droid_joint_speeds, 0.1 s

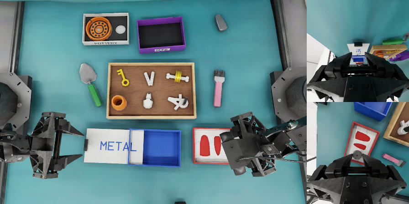R joints 31 -10 56 -8 28 22, -134 -227 55, -10 27 -96, 96 28 -2, 35. L joints -36 -17 58 35 28 120, -122 203 86, -4 -50 -87, 100 -6 -1, 47. Camera -128 -3 673, 20 0 -98, -2 -100 0

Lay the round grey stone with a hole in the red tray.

[-0.01, 0.09, 0.03, 0.06, -0.10, -0.06, 1.00, 0.00, 0.00, 0.00, 0.00, 0.00, 0.00, 0.26]
